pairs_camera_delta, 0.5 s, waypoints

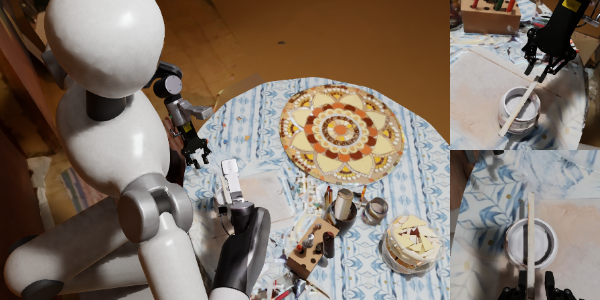R 19 165 1207, -11 -3 99, 98 -17 10, 21. L -75 39 1266, 38 89 23, -72 45 -53, 27. Camera 1208, 0 -53 -85

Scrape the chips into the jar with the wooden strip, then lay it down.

R: position x=+0 y=+0 z=+0 grip=+1 | L: position x=-12 y=+20 z=-6 rotation rx=-0.4 ry=+1.7 rz=+3.4 grip=-1
